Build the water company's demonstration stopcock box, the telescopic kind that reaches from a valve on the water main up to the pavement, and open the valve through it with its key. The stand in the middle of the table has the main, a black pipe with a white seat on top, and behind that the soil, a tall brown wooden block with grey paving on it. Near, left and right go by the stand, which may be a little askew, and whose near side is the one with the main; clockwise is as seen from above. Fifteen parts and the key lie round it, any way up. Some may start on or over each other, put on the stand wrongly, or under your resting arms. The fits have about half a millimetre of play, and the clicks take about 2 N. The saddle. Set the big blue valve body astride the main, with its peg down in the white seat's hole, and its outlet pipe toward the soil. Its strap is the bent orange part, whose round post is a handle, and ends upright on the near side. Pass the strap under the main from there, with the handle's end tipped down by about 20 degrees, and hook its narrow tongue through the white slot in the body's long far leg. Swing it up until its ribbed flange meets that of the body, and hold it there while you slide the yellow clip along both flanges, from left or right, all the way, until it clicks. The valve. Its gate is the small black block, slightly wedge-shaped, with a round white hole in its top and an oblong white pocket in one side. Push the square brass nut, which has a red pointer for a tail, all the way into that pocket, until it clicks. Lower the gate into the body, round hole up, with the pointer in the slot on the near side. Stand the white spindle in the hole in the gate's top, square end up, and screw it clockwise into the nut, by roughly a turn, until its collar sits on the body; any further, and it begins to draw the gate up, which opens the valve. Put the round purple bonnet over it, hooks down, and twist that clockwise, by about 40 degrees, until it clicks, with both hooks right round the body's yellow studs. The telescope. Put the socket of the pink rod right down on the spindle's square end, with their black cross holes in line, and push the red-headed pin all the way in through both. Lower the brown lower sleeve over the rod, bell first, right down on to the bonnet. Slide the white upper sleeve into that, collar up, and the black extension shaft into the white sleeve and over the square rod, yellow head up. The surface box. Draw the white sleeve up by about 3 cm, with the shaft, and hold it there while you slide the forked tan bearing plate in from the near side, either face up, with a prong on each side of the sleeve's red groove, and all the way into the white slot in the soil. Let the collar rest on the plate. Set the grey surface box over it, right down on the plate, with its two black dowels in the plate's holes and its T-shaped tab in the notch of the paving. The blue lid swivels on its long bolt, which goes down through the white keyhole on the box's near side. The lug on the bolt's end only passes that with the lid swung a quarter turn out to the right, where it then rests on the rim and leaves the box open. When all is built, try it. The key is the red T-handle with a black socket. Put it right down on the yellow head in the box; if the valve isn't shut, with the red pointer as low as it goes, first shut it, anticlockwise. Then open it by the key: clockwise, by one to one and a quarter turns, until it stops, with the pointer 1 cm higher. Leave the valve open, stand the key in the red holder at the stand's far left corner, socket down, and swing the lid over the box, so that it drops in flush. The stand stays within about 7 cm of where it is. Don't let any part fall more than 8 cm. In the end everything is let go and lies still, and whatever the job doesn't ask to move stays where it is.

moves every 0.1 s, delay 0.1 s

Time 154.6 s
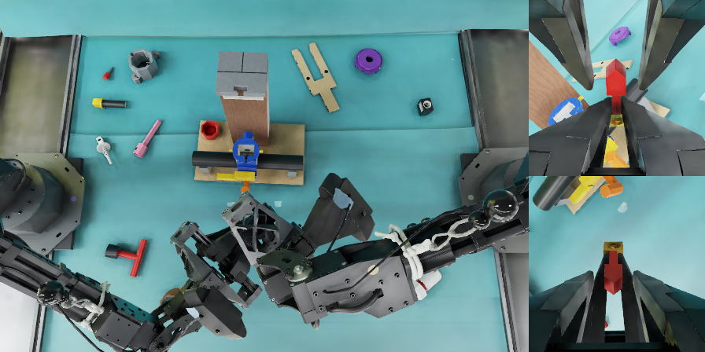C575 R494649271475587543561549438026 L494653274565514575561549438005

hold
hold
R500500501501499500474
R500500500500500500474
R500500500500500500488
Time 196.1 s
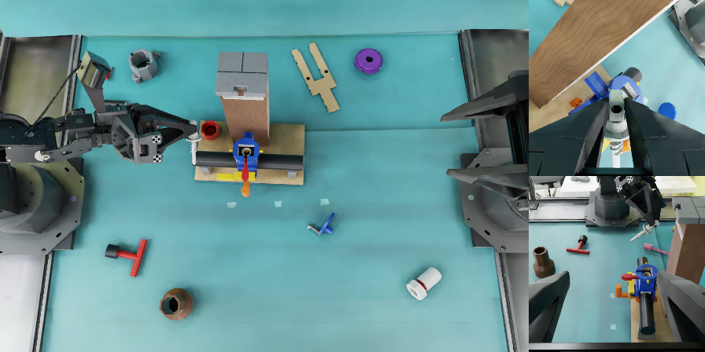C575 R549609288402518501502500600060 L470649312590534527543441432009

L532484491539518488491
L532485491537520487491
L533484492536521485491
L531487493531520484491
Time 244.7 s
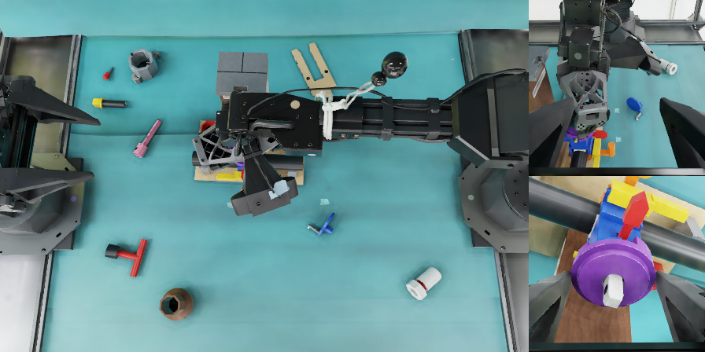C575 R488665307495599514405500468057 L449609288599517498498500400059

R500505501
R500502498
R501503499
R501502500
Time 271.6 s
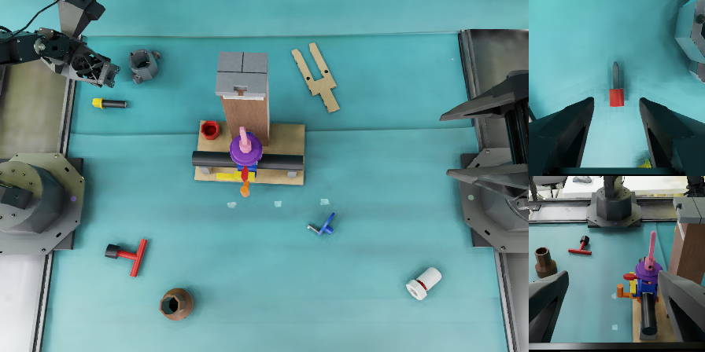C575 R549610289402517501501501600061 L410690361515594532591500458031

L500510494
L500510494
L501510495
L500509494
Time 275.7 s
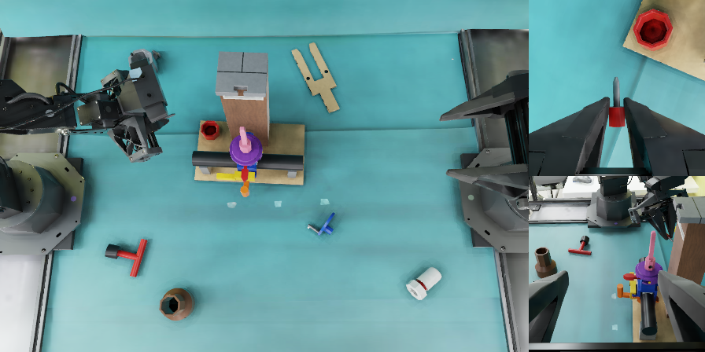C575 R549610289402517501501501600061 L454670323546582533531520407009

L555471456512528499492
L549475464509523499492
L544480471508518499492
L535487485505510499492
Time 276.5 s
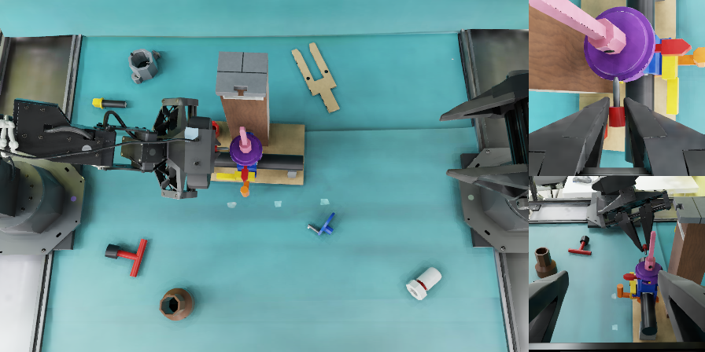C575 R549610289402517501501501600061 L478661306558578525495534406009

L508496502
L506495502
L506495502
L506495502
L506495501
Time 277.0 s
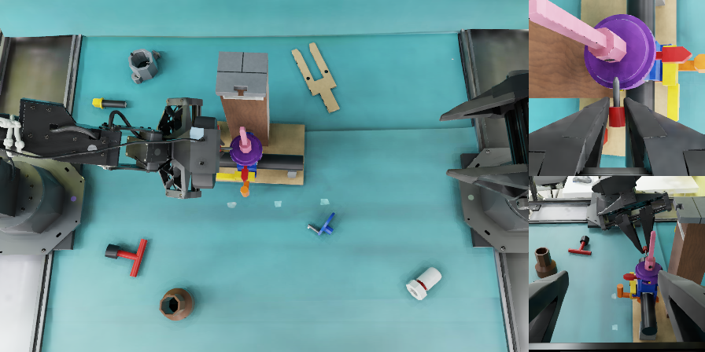C575 R549610289402517501501501600061 L480661306558578525495534406009

L505496501
L502498501
L501499501
hold
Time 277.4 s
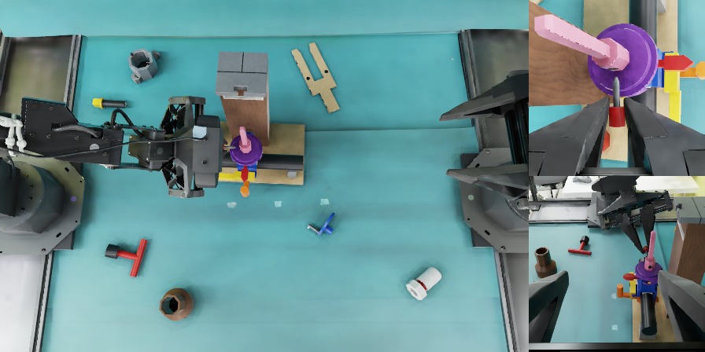C575 R549610289402517501501501600061 L481660306559577525495534406009

hold
L501501503499499501492
L502501506499498501492
L501501505
L501502504498498501492
L502502503497499501492
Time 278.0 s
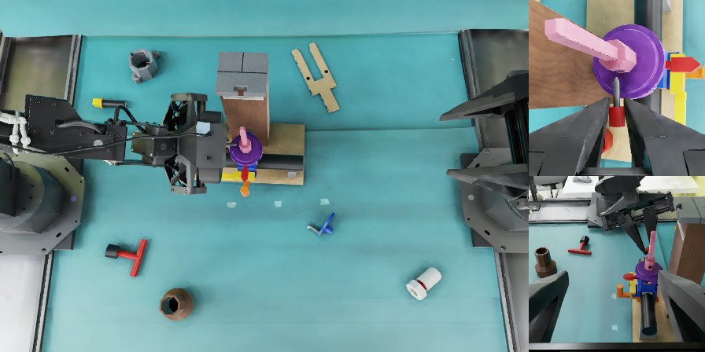C575 R549610289402517501501501600061 L481660307557578525496533406009

L502502501
L501501498
L500500497
L501500497
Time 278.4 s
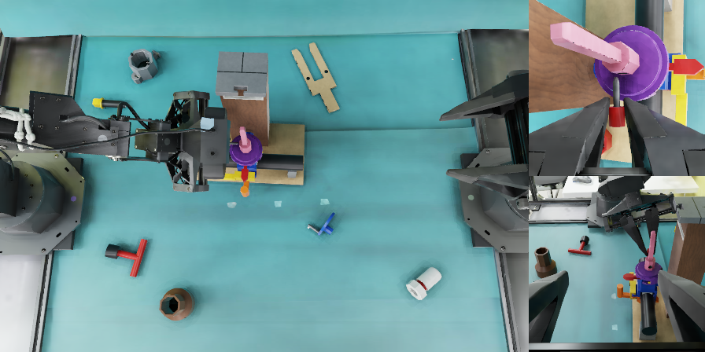C575 R549610289402517501501501600061 L482661308556579524496532405009

L501500497
L501500498
L501499497
L500499498
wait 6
L500500498
L500501497499500500492
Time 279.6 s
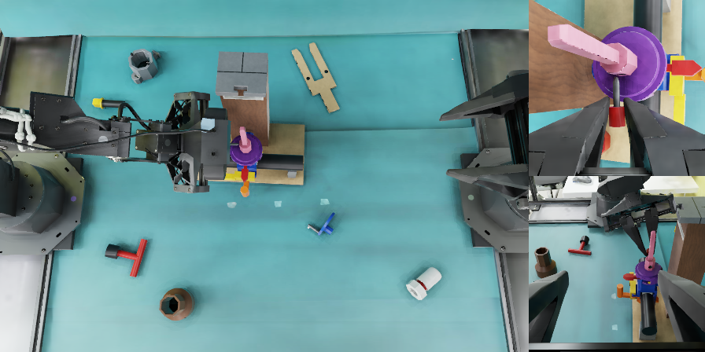C575 R549610289402517501501501600061 L482661307556579524497531405009

L500501497
hold
hold
hold
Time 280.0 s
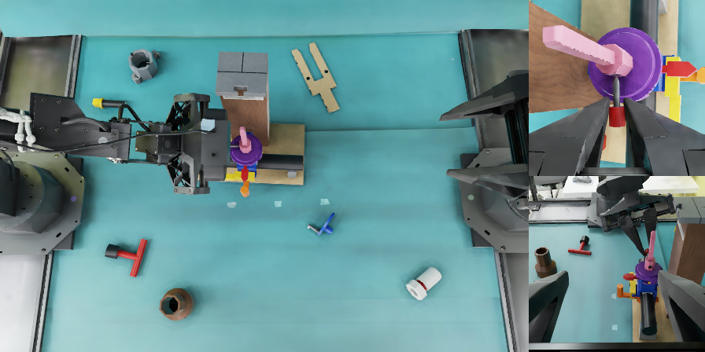C575 R549610289402517501501501600061 L482661306556579523497530405009

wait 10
L502500501
L503500500
L504500500
L505499500
L505498501
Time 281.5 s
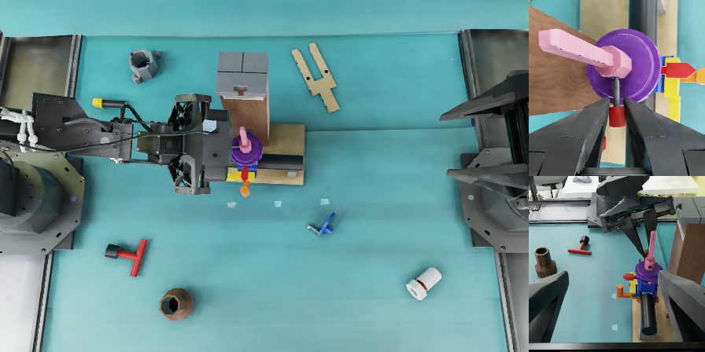C575 R549610289402517501501501600061 L483661306556579523496530405009

L505499500
L504498500501500500492
L503498500
L502498500
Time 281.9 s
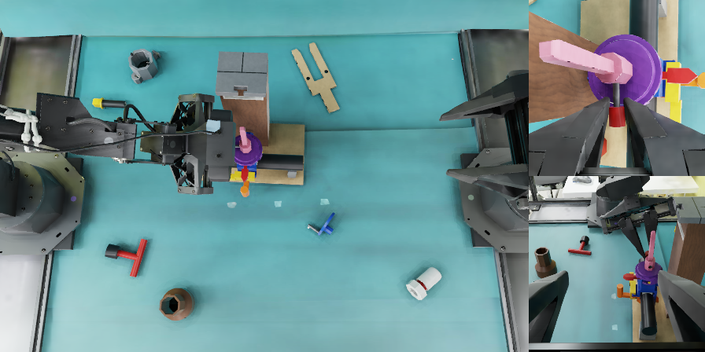C575 R549610289402517501501501600061 L484661307556579523496531405009

hold
L502499500
hold
hold
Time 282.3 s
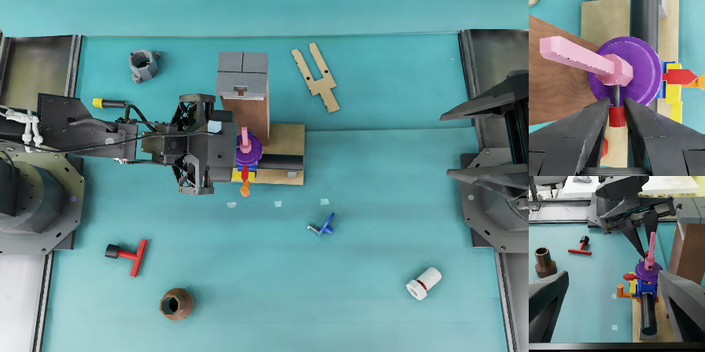C575 R549610289402517501501501600061 L484661307556579524496531405009

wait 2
L501499500
L502500500
L503499500
L503500500
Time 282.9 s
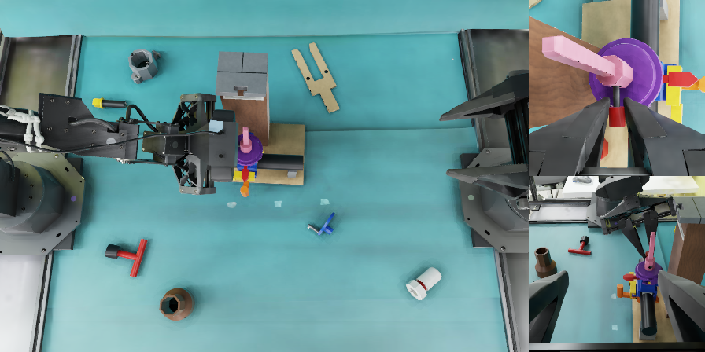C575 R549610289402517501501501600061 L485661307556579524496531405009

L502500500
hold
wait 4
L502499500499500501492
L503498500499499501492
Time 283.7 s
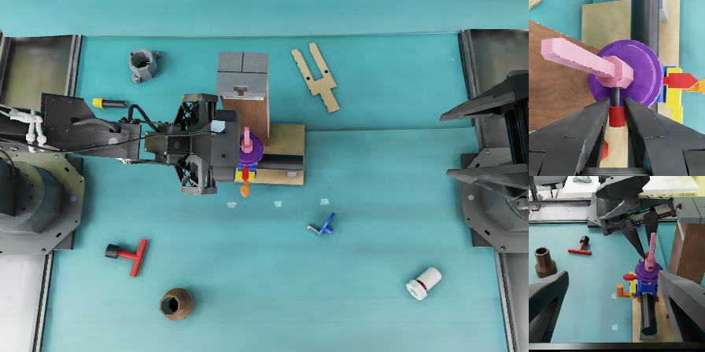C575 R549610289402517501501501600061 L485661307556579524496531405009

L502498500498498501492
L502498500498499501492
hold
L502499500
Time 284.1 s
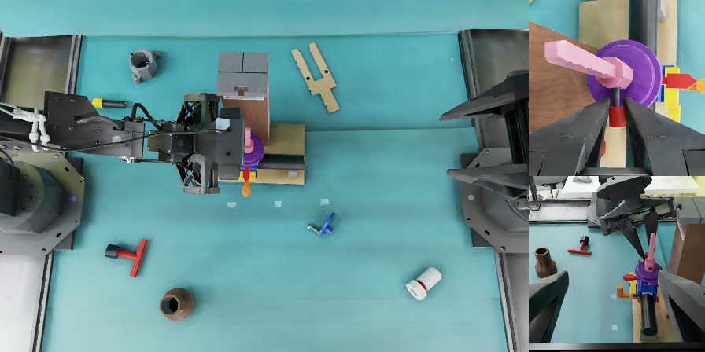C575 R549610289402517501501501600061 L485661306554581523497529404009

L502498500
L501498501
L501499501
L501498500
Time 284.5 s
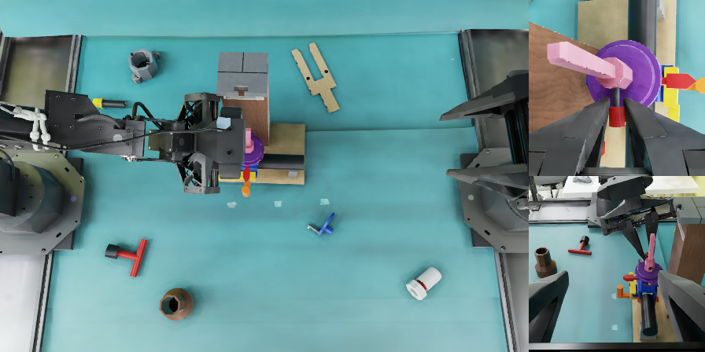C575 R549610289402517501501501600061 L486661306554581523497529404009

L502498500
L501498500
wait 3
L500499500501500500514
L501499500500499500510
L500500500500500500506
hold
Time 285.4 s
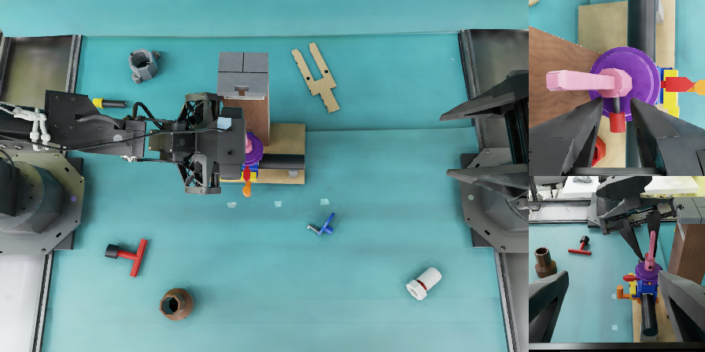C575 R549610289402517501501501600061 L486660306555581523497529404018

L497504502
L497503502
L497503502
L497503501
L493502502
L489502503
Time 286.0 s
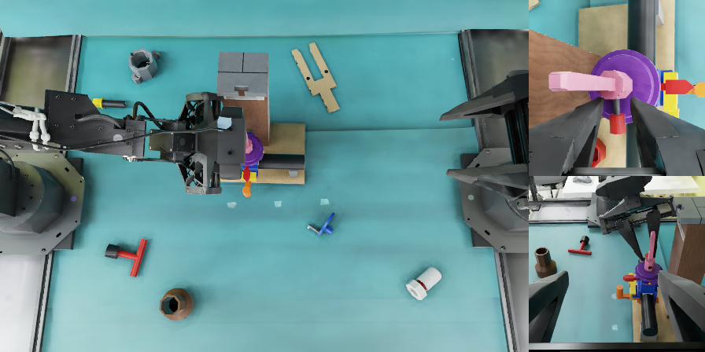C575 R549610289402517501501501600061 L487660306555581523497529404018

L487501504500498501500
L488499503
L490500501
L495500501
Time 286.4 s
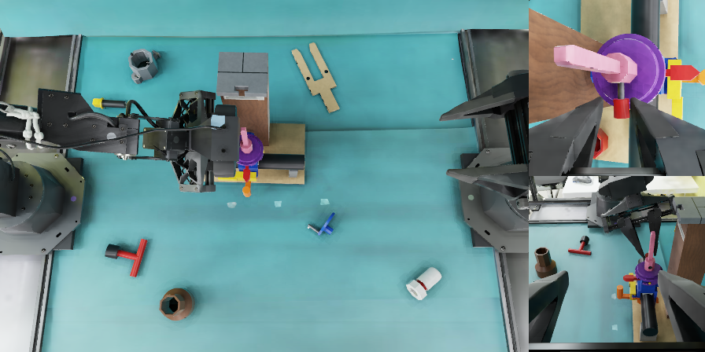C575 R549610289402517501501501600061 L484660307554581523497529404018

L499500501
L500500499
L500501496500501500500
L500500496
L500501497
L500501497
L500500496
L500501497
L500500497
L500501497
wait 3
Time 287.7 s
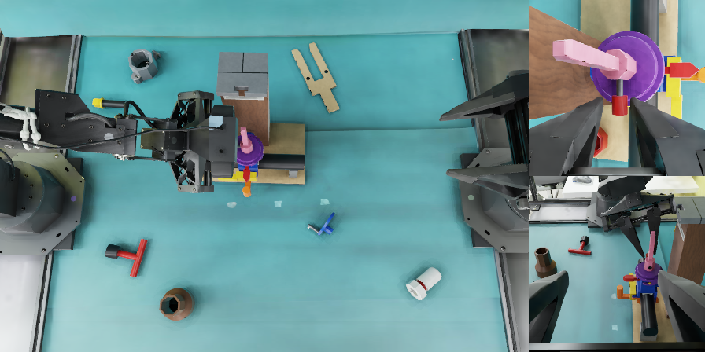C575 R549610289402517501501501600061 L483660307554581523497529404018

L499500501500500500482
L499501500500500500482
L499500500500500500491
L499500500500500500491
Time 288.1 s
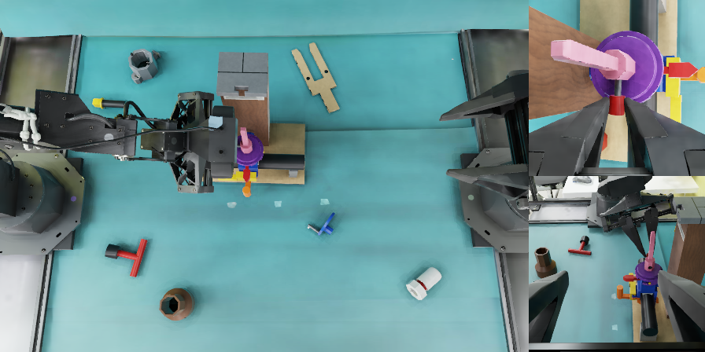C575 R549610289402517501501501600061 L483660307554581523497529404010

L499500500500500500491
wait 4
L501500501503498500491
L502501501505496501491
L504502500508497501491
L507502500509497501491
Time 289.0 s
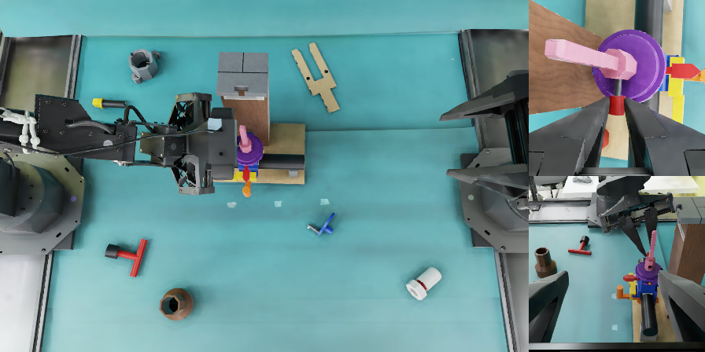C575 R549610289402517501501501600061 L483660307553580528501532405010

L510501500509497502491
L510501500509497502491
L500500500500500500491
L500500500500500500491
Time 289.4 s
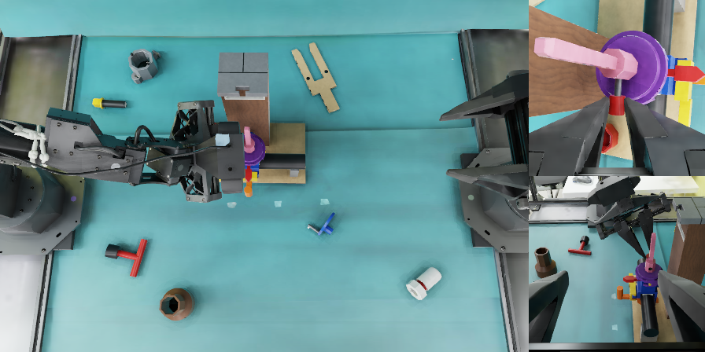C575 R549610289402517501501501600061 L484660306551578536504540409010

hold
hold
hold
hold
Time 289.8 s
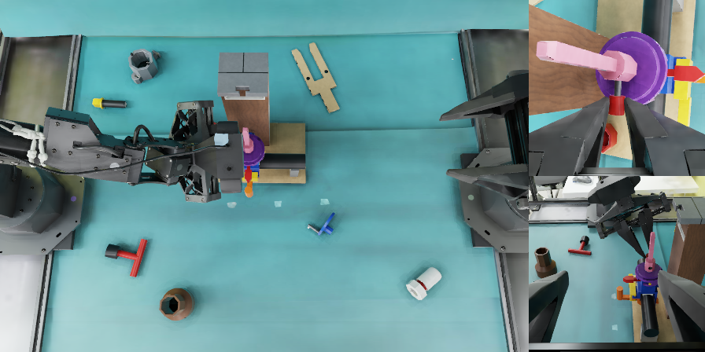C575 R549610289402517501501501600061 L484660306551578536504540408010

hold
L502502501
L502504502501500500491
L504503501502501499491
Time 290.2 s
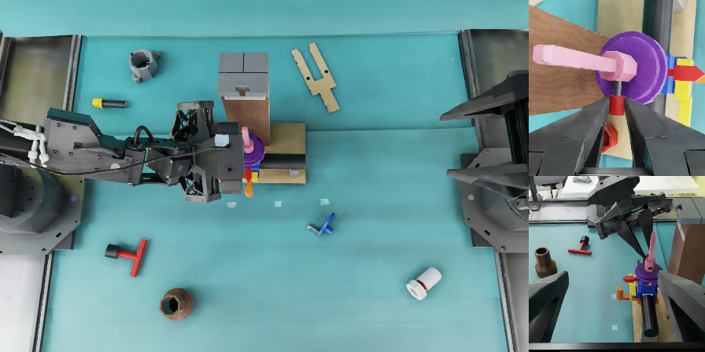C575 R549610289402517501501501600061 L484660306551578536504540409010

L506502500
L507501499501501499491
L500500500500500500491
L500500500
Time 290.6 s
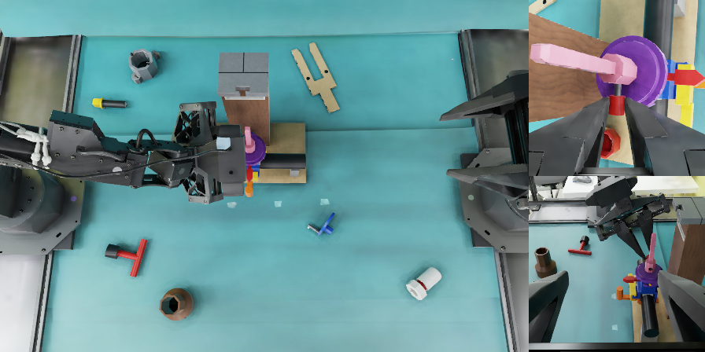C575 R549610289402517501501501600061 L485660306553576538504542409010

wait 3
L497500500
L493499500
L491499500
L490499498
L489499498
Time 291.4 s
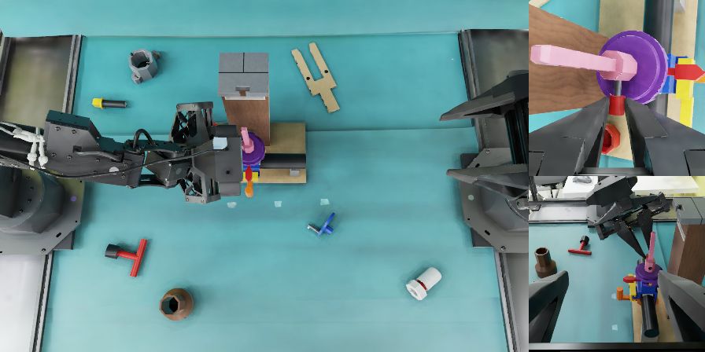C575 R549610289402517501501501600061 L484660306552577538504542409010

L489499499
L493498499
L494498502500502498491
L494499505501503497491
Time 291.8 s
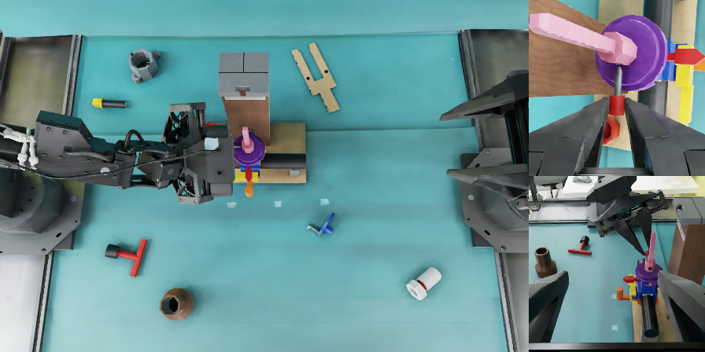C575 R549610289402517501501501600061 L481660306552577537504542409010

L494499505501503497491
L497499504
L500498501
hold
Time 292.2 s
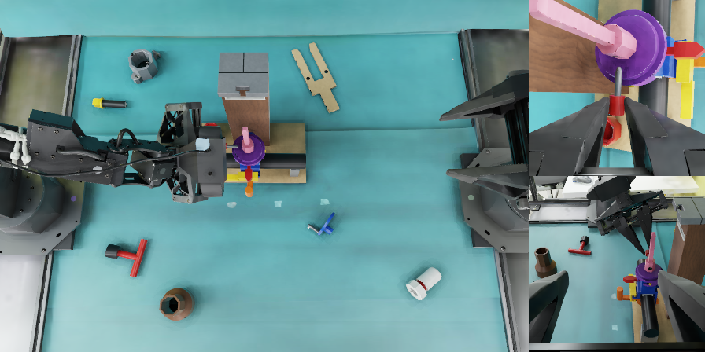C575 R549610289402517501501501600061 L480660306555575536502542409010

hold
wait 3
L500499502499501496491
L500500504499502494491
L502499505500502492491
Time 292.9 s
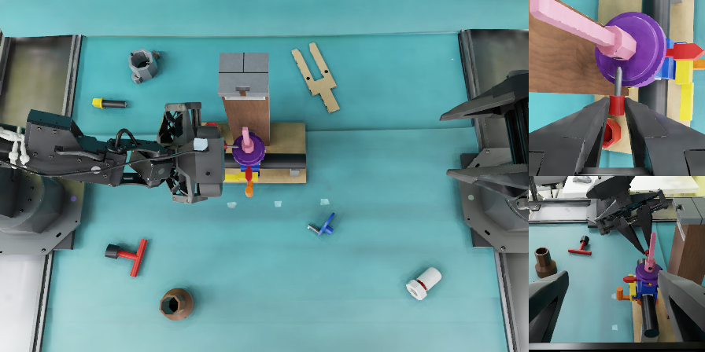C575 R549610289402517501501501600061 L480660306557574535502542409010

L503501504501502493491
L505501502501502496491
L506501501
L503502502
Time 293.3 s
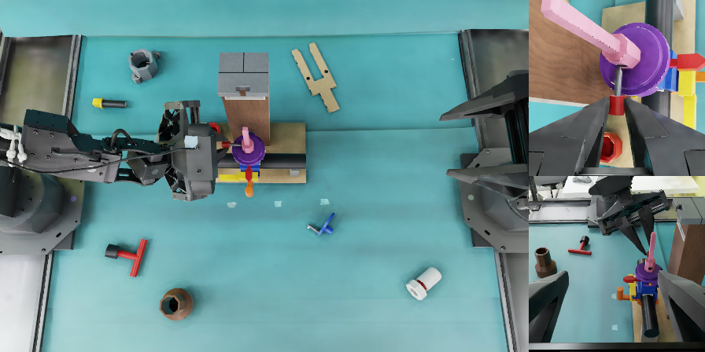C575 R549610289402517501501501600061 L481660307564569534503542409010

L502502501
L502502500
L502502500
L501502500
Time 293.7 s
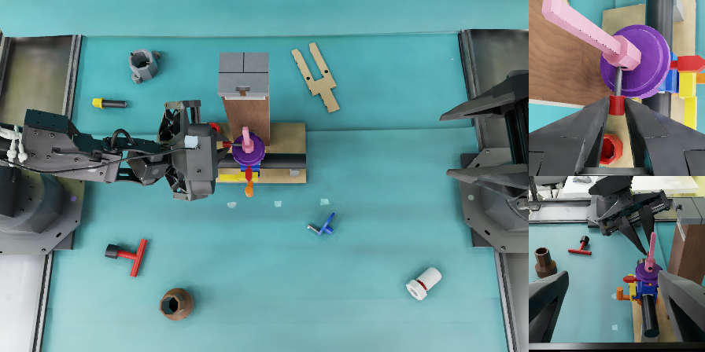C575 R549610289402517501501501600061 L482660307564569534503542409010

L501503500
L501502500
L502501499
hold
hold
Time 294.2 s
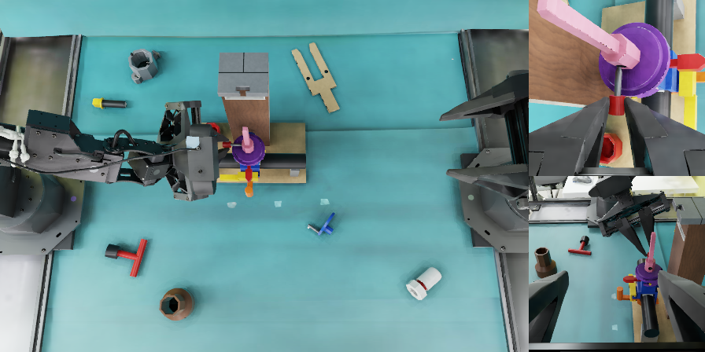C575 R549610289402517501501501600061 L482661307563570534503542409010

hold
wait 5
L501501499
L501502498500501500491
L503502498
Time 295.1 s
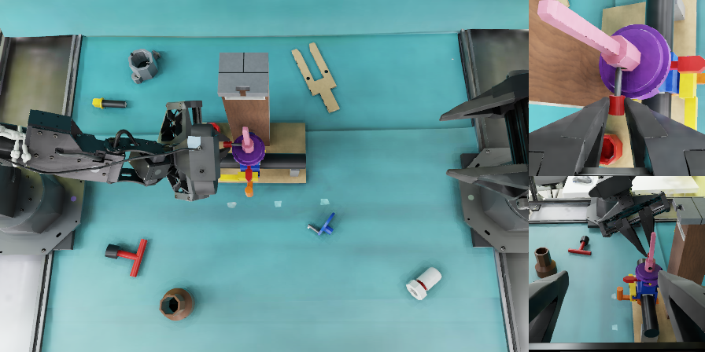C575 R549610289402517501501501600061 L482661307563569534503542409010

L504501498500501501491
L504499498
L504499498
L502500499
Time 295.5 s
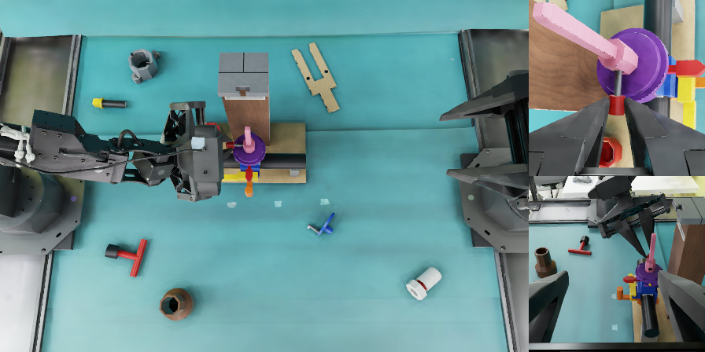C575 R549610289402517501501501600061 L483661307563570534502542409010

L499500501
hold
hold
hold
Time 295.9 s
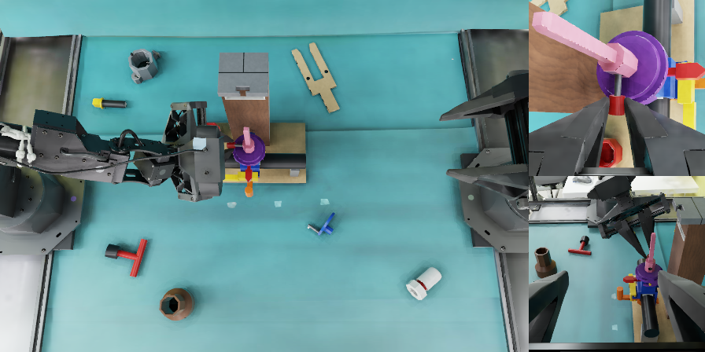C575 R549610289402517501501501600061 L483661307563570534502542409010

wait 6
L501500501
L502501503
L505501501500500501491
L507500499501501501491
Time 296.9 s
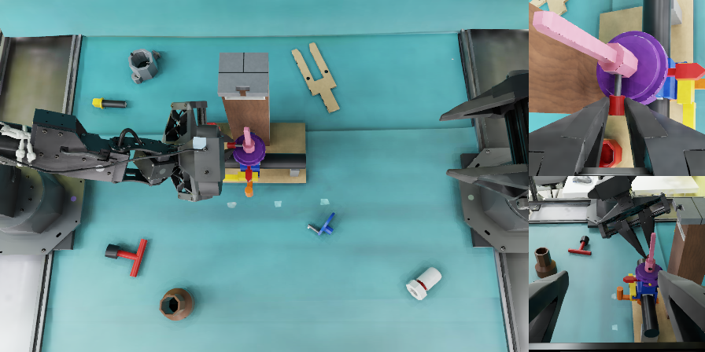C575 R549610289402517501501501600061 L484660307563570533501542409010

L506501498
L508501498
L509501498500500502491
L500500500500500500491
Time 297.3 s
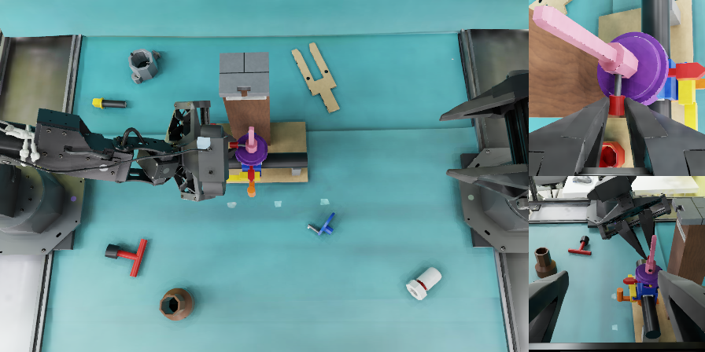C575 R549610289402517501501501600061 L485660307563570533501542409010

L500500500
hold
hold
hold
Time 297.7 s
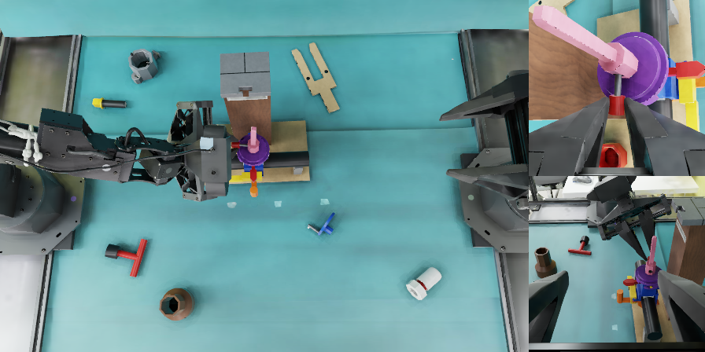C575 R549610289402517501501501600061 L485660307563570533501543410010

L501501499500499501491
L503502497500498501491
L506501497500497501491
L508501497500497501491
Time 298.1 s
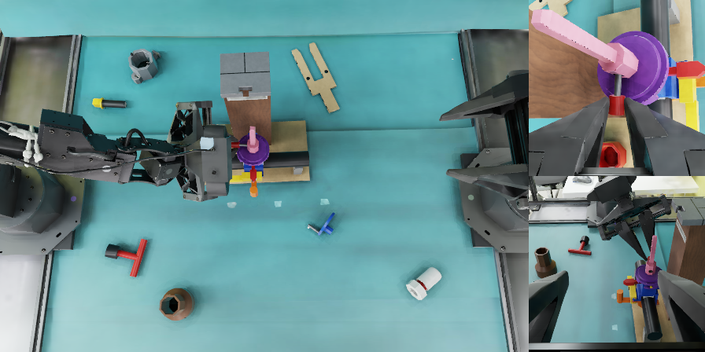C575 R549610289402517501501501600061 L485660307562571534502542409010

L509501498500497501491
L500500500500500500491
L500500500500500500491
hold
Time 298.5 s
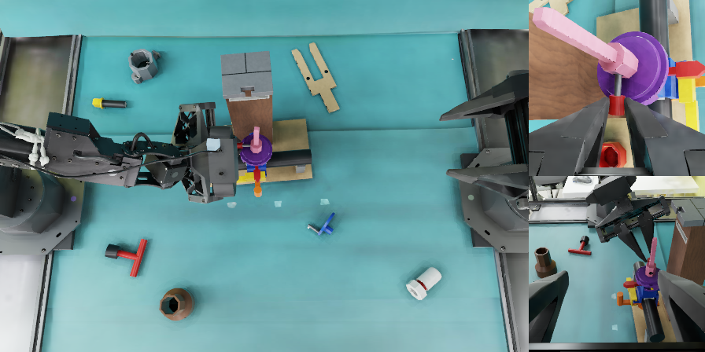C575 R549610289402517501501501600061 L487660307561571536504542409010

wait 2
L497500501
L494500502
L494500502
L493500503
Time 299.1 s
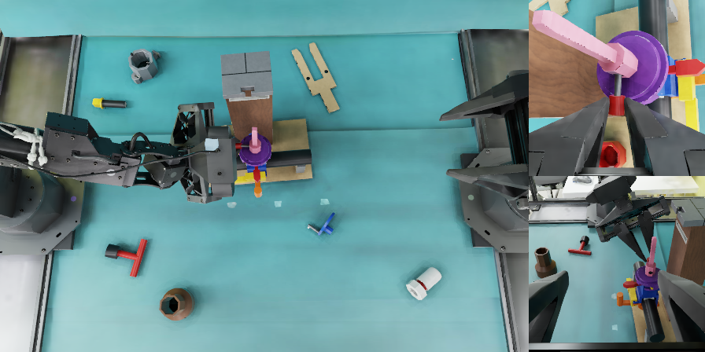C575 R549610289402517501501501600061 L486660306561571536504542409010

L492500502
L494499501501500503491
L497500500503500506491
L499500500503500508491
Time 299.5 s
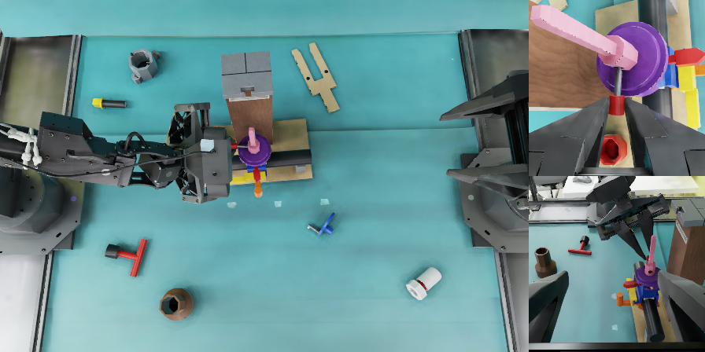C575 R549610289402517501501501600061 L484661307559572536503543410010

L501499500503500508491
L500500500503500508491
L500499500502500508491
L500499500501500505491
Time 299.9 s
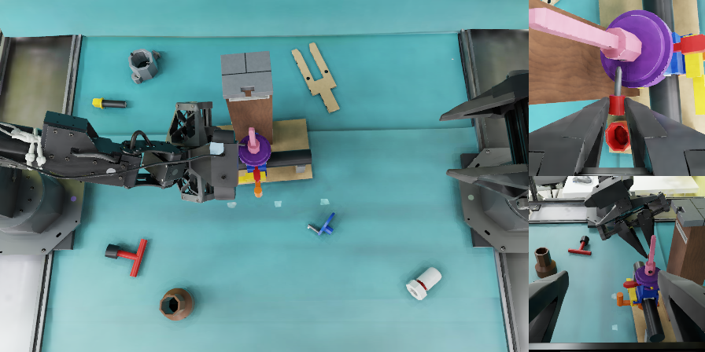C575 R549610289402517501501501600061 L483661307552576539498547412010

L501499501
hold
hold
L502499500
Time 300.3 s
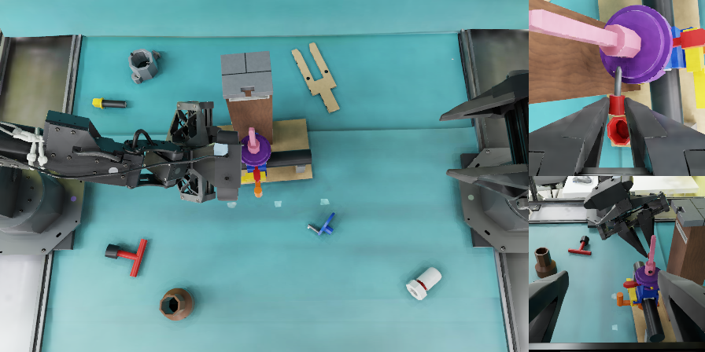C575 R549610289402517501501501600061 L483660307550577539497547412010

L502499500
hold
hold
hold
hold
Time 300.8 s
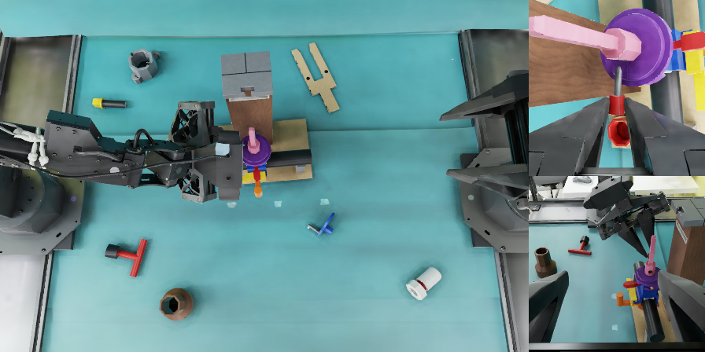C575 R549610289402517501501501600061 L483660307550577539497547412010

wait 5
L500501499503500499491
L501503497506500498491
L501504496507501498491
L499505495508502498491
L500503498506501499491
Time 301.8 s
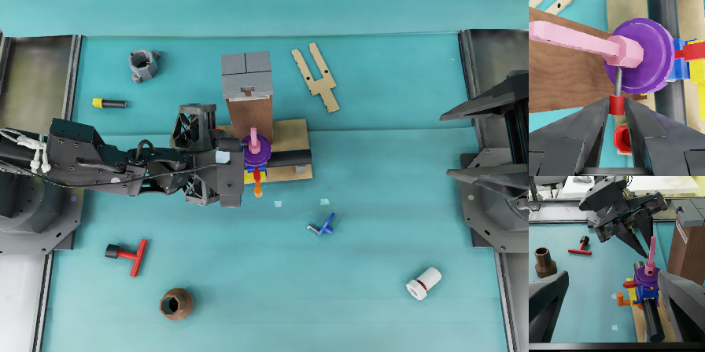C575 R549610289402517501501501600061 L485659307553573544499553415010

L501502498
L500502500
L499501500
hold
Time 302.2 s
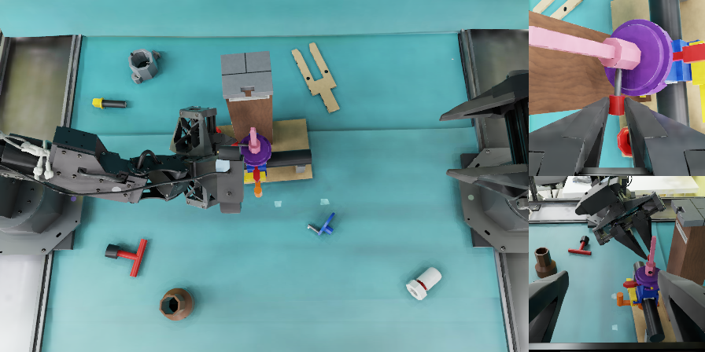C575 R549610289402517501501501600061 L485660307553571546498556417010

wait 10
L501501501
L503501501499501501491
L504501502499502501491
L505501502499502502491
